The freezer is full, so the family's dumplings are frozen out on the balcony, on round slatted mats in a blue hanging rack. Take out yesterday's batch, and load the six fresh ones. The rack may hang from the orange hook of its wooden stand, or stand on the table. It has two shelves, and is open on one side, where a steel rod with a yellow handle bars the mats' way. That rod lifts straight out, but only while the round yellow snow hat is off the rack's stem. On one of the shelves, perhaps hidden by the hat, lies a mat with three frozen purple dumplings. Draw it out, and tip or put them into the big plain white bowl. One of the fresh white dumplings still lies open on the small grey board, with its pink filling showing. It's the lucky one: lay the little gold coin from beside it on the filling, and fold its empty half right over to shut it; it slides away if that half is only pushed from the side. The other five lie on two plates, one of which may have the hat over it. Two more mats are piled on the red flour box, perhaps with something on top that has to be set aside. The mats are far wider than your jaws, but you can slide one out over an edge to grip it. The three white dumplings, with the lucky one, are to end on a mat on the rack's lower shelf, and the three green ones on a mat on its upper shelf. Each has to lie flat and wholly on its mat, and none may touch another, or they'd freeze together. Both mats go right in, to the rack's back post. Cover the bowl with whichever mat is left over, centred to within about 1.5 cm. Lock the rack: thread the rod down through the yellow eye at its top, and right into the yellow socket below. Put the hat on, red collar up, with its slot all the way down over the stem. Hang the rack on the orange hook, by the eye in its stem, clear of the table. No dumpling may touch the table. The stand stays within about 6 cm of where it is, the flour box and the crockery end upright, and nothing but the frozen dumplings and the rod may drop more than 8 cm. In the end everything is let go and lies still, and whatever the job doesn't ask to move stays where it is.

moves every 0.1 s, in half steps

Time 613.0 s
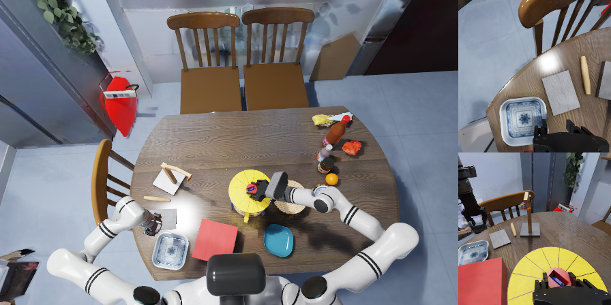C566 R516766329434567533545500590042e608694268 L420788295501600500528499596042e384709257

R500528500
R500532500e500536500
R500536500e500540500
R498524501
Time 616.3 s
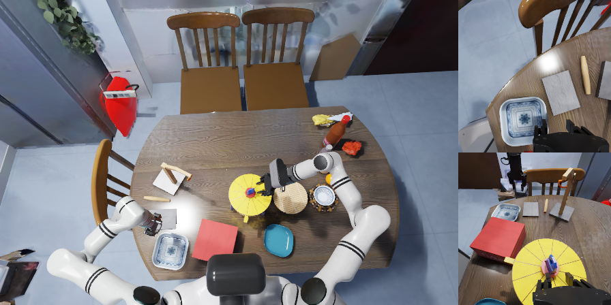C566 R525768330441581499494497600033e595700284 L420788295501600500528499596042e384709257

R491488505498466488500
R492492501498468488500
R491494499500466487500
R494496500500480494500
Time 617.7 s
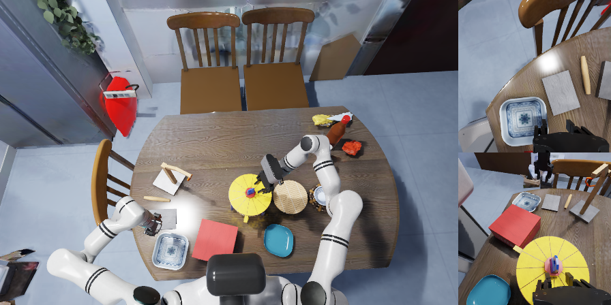C566 R524767331452586483467500595033e577697294 L420788295501600500528499596042e384709257

R499496503
R498496501
R498496501
R499496503
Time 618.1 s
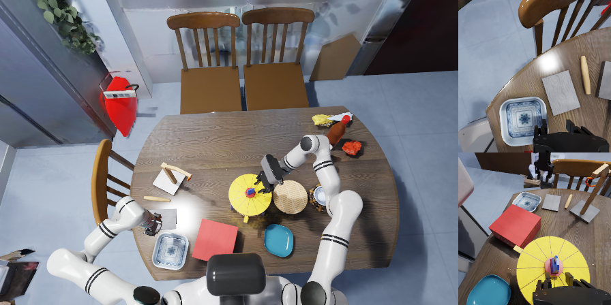C566 R524767331452586483467500594033e577697294 L420788295501600500528499596042e384709257

R499496504
R499496504
R496496501
R496498501
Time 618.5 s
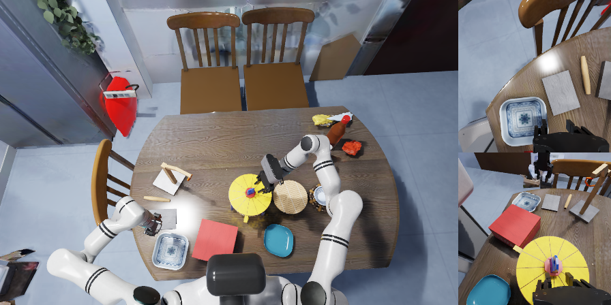C566 R524767331452586483468500595033e577697294 L420788295501600500528499596042e384709257

R499498503
R499496503
R498496501
R498496501
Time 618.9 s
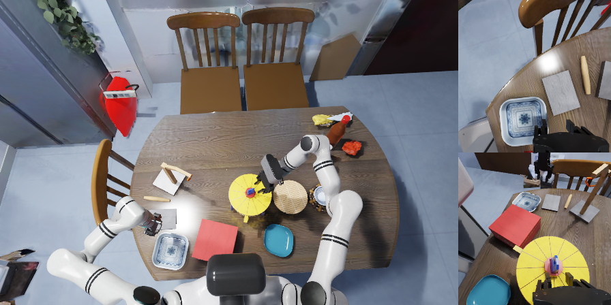C566 R524767331452586483467500595033e577697294 L420788295501600500528499596042e384709257

R499496503
R499496503
R499498503
R488510502
R479524499
R475536493
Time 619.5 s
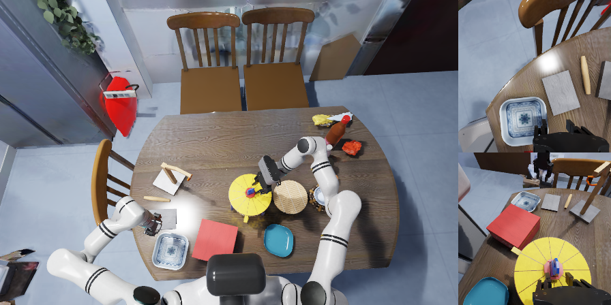C566 R521771330452586484468500595033e577699294 L420788295501600500528499596042e384709257

R477538493
R482528495
R487518498
R494508500500500500468
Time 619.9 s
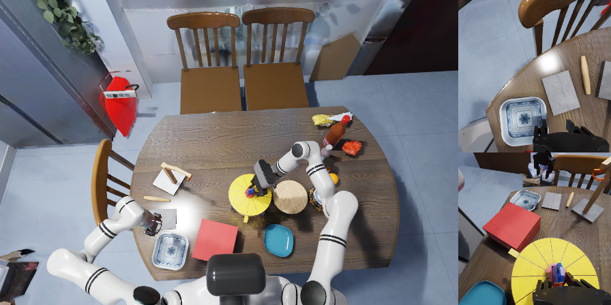C566 R518776329452586483467500595027e576702294 L420788295501600500528499596042e384709257

R497502499500500500468
R498482501502500499481
R499464503500500500489
R497454505501500502489
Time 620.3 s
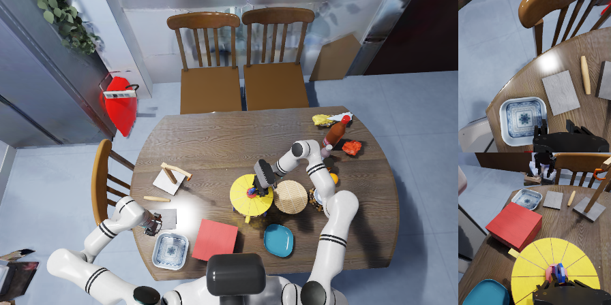C566 R519774329454587483467501595012e576700294 L420788295501600500528499596042e384709257

R491452505503500503489
R492466502
R493480504
R492488502
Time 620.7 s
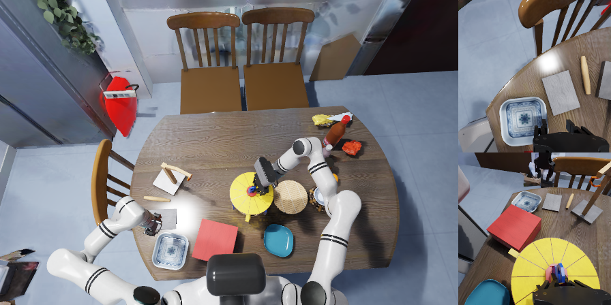C566 R519770329454587483467501594012e577698294 L420788295501600500528499596042e384709257

R492490502
R492490502
R493490504
R493490504
R492490502
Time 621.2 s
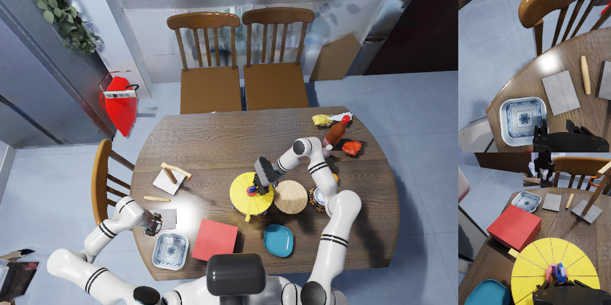C566 R519770329454587484467501595012e577698294 L420788295501600500528499596042e384709257

R492490502
R492490502
R493490504
R493490504
R492490502
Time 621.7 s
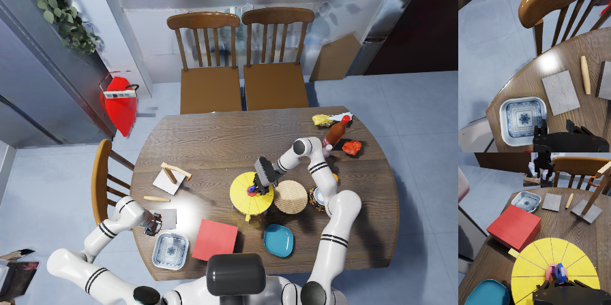C566 R519770329454587484467501595012e577698294 L420788295501600500528499596042e384709257

R490490501
R490490503
R492490502
R492490502
R492490502
R492490502
R492490502
R493490504
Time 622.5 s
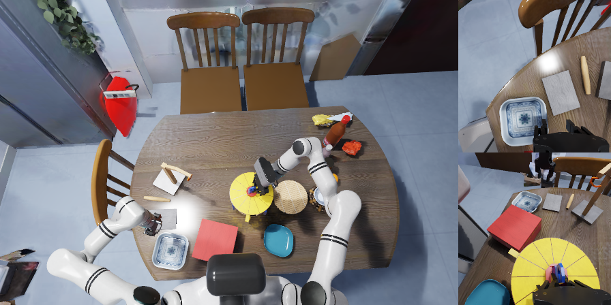C566 R519770329454587483467501594012e577698294 L420788295501600500528499596042e384709257

R493490504
R492490502
R492490502
R492490502
R492490502
R470486510501508504490
R447482519501516504490
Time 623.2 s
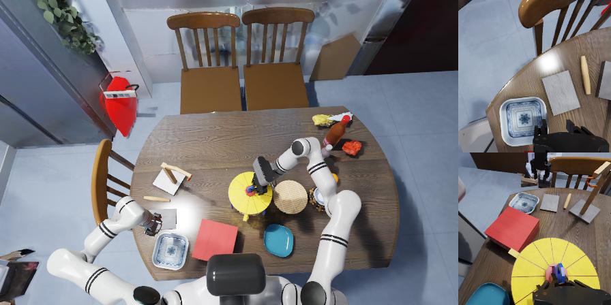C566 R517769330453587485472501596012e576698294 L420788295501600500528499596042e384709257

R428484523501522504490
R423490523501524504490
R439492518503518503490
R439492520503518503490
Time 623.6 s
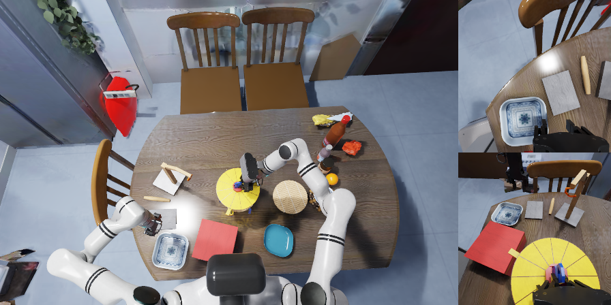C566 R505769334451587492486501599012e573698295 L420788295501600500528499596042e384709257

R432494522503524501490
R435490519503520503490
R435490519503518503490e471510507
R430492525503524501490e461510509
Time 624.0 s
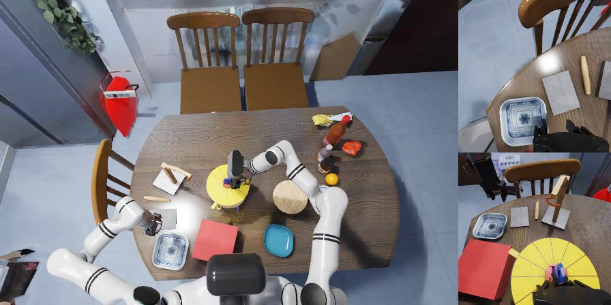C566 R494769338451587501504501600012e568698297 L420788295501600500528499596042e384709257

R434492517503518503490
R432490516503518503490
R430492523503524501490
R433488520504518505490
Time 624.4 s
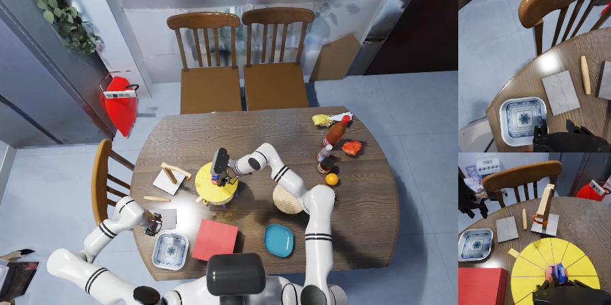C566 R480770342452587511523500597012e558698298 L420788295501600500528499596042e384709257

R435488519504518505490
R438492522501520502490
R435488519503516503490
R454488508503510503490
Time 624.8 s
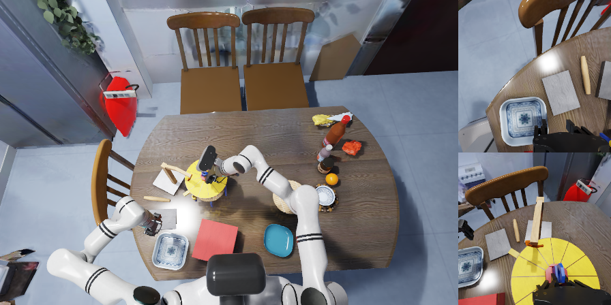C566 R470770345454587517535500594012e548697298 L420788295501600500528499596042e384709257

R466490505503508501490
R468490510501510502490
R463488508503508503490e471506495
R468490504501508504490e478506497
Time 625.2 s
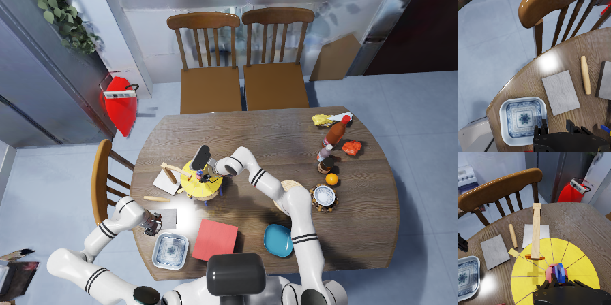C566 R465770346456587521542500591012e543697297 L420788295501600500528499596042e384709257

R475492502
R478490505501504502490
R476490504501506504490
R475490502503506503490
